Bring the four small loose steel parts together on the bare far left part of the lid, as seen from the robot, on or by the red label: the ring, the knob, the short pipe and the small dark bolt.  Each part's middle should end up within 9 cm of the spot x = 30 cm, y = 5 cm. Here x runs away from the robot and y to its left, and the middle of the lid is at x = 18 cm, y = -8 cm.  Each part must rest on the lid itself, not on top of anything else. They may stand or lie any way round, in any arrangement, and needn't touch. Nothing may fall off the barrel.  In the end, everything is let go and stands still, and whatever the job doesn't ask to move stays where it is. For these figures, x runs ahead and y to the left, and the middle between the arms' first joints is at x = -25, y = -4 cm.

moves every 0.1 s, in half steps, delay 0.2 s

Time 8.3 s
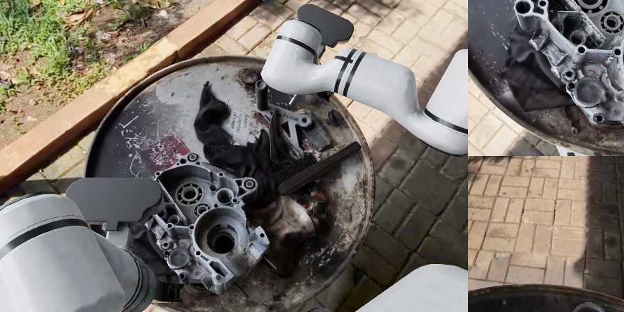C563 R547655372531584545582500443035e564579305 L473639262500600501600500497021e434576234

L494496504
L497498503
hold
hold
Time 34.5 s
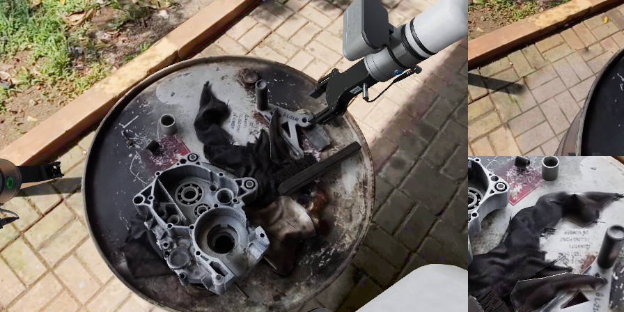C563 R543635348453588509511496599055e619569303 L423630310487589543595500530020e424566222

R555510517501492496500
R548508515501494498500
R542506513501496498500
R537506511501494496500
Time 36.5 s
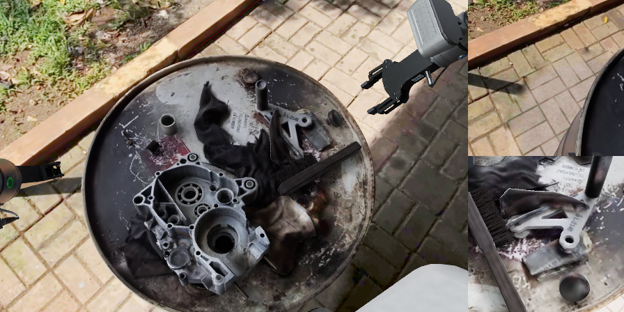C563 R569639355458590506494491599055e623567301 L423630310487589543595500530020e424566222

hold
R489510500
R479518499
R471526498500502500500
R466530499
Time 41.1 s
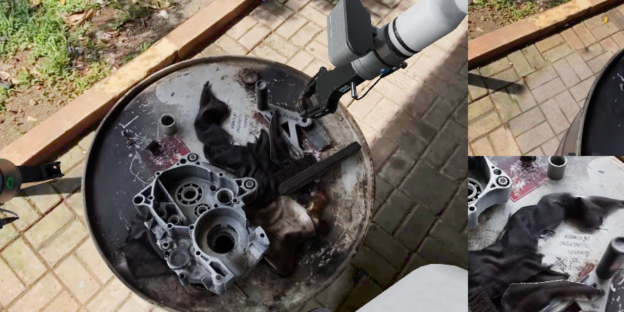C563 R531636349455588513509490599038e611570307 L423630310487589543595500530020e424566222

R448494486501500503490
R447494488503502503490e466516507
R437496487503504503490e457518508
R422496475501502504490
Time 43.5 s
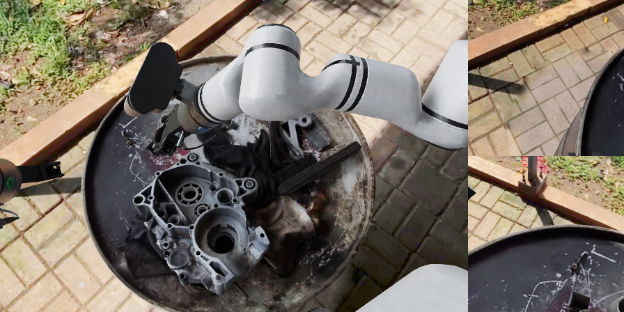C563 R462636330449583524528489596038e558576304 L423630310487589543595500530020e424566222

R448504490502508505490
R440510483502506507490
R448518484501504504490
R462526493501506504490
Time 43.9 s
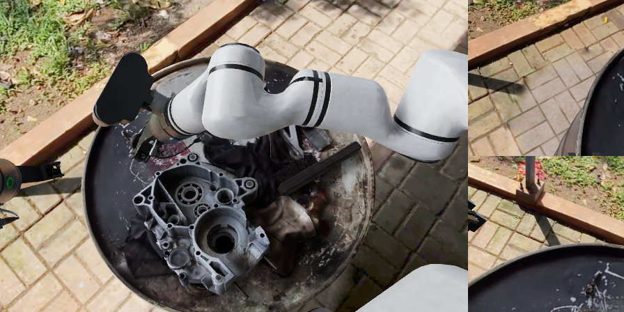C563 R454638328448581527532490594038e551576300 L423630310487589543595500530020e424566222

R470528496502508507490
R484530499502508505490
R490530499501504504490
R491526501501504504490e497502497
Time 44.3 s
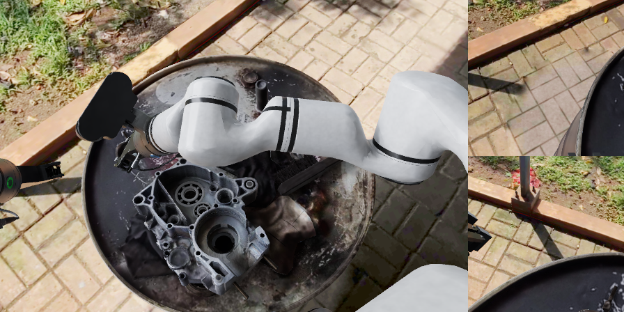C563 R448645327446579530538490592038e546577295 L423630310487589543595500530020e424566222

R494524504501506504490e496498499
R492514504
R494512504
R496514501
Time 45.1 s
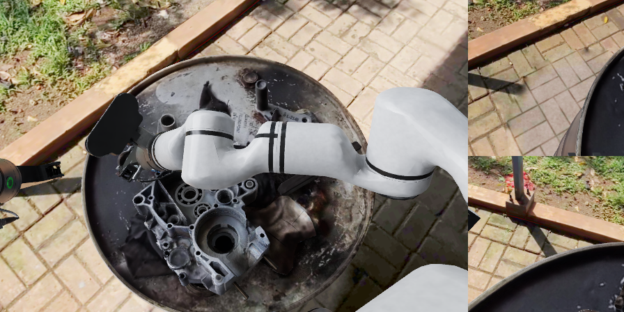C563 R447653328445577532541492591038e544579292 L423630310487589543595500530020e424566222

R497512501e497492503
R497506503
R497508503
R497506501
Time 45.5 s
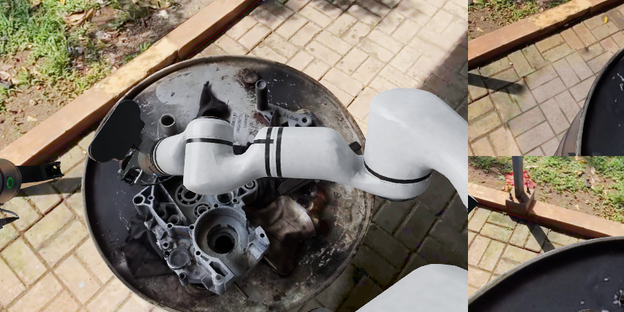C563 R447655328445577532541491591038e544579292 L423630310487589543595500530020e424566222

hold
hold
hold
R500500500500500500515
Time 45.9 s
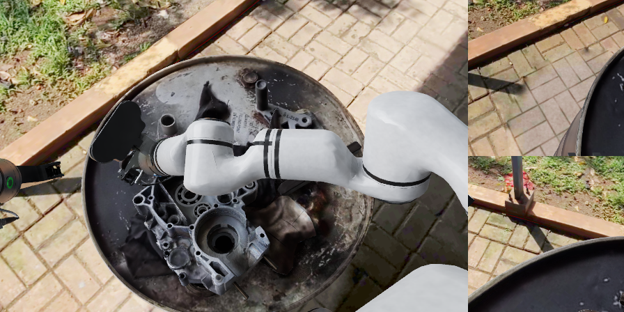C563 R447656328445577532541491591038e543579291 L423630310487589543595500530020e424566222

R498500499500500500515
R498500499500500500511
R498498499
hold
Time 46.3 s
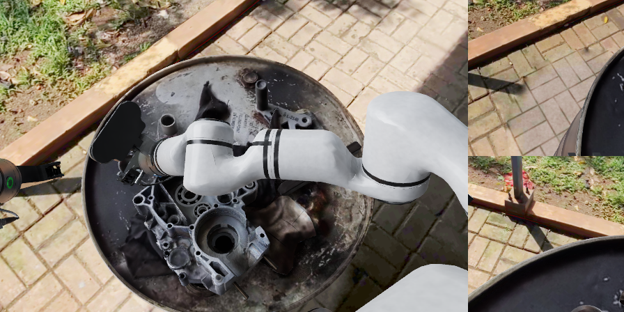C563 R447657328445577532541491591051e544579292 L423630310487589543595500530020e424566222

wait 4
R505482498
R510466495
R527436495
R542412494
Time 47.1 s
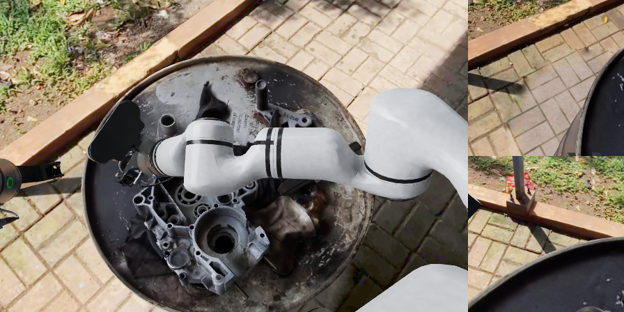C563 R447653326445577532541492591051e546578295 L423630310487589543595500530020e424566222

R570418505
R594434516
R590458521
R566474519
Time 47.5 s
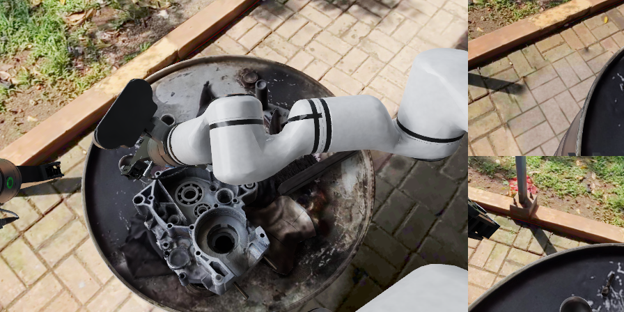C563 R460637324445577531541492591051e557575304 L423630310487589543595500530020e424566222

R547482510
R533488507
R528490505
R524490504
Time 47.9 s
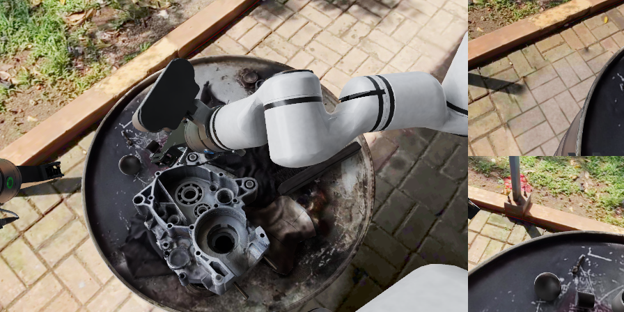C563 R470632327445577532541491591051e568574309 L423630310487589543595500530020e424566222

R521492505
R516496503
R514496503
R514494503
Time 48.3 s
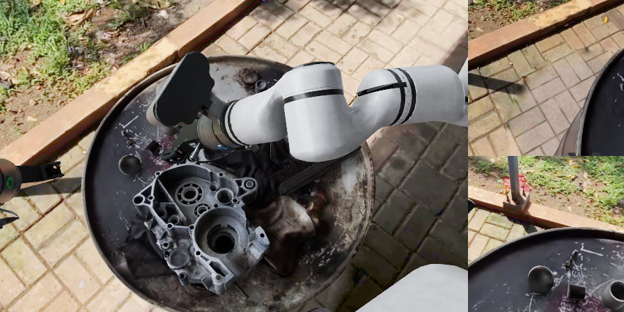C563 R474631327445577532541491591051e572573310 L423630310487589543595500530020e424566222

R513496505
R514496503
R514496503
R509498503
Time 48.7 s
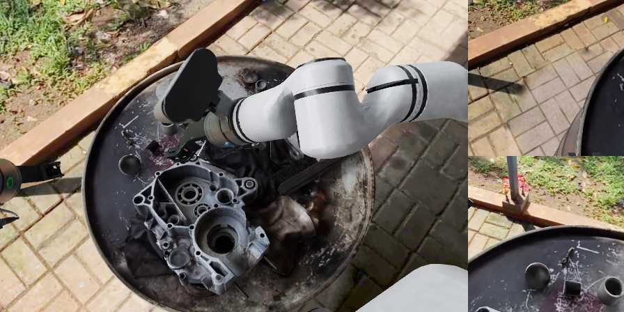C563 R476630327445577532541491591051e573573311 L423630310487589543595500530020e424566222

R506500502
hold
hold
hold
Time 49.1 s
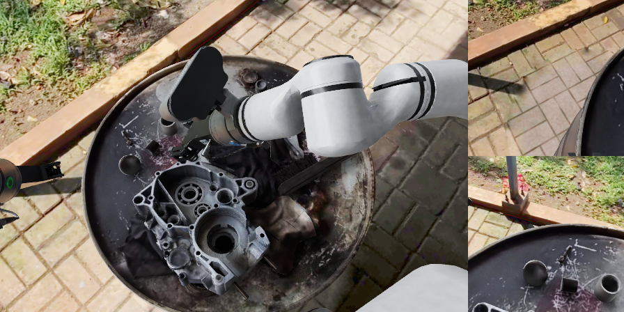C563 R477630327445577532541491591051e575573311 L423630310487589543595500530020e424566222

hold
hold
hold
hold
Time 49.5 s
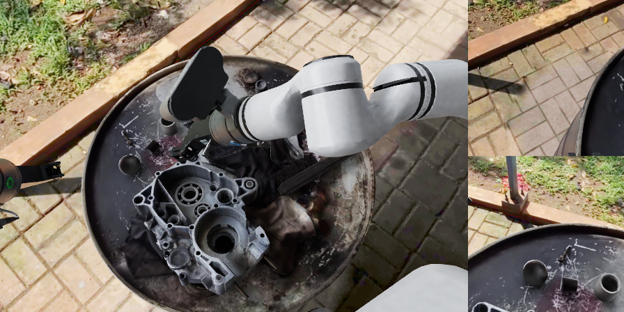C563 R477630327445577532541491591051e575573311 L423630310487589543595500530020e424566222

hold
hold
hold
hold
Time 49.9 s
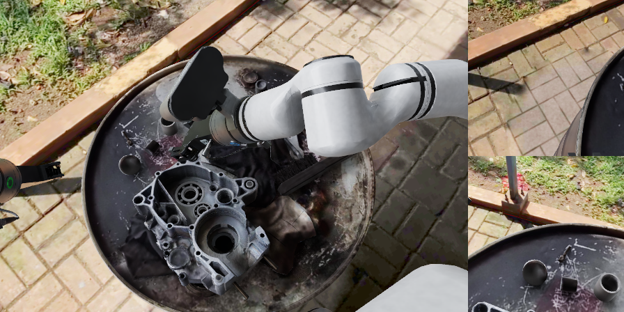C563 R477630327445577532541491591051e575573311 L423630310487589543595500530020e424566222

hold
hold
hold
hold
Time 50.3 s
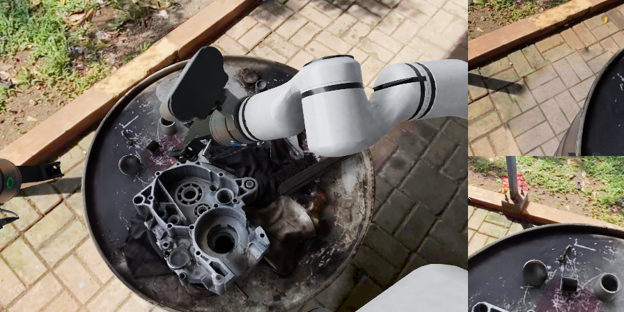C563 R477630327445577532541491591051e575573311 L423630310487589543595500530020e424566222

done
